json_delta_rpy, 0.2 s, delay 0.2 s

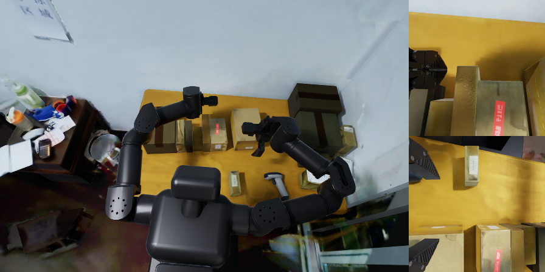R 411 -255 192, -3 20 -98, 99 13 0, 108. L 624 51 136, 30 3 -95, -95 -14 -30, 0. Camera -137 -35 1259, 48 2 -88, 9 -100 2

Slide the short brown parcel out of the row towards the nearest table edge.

{"left": {"position": {"x": 0.3, "y": 0.8, "z": -27.6}}}
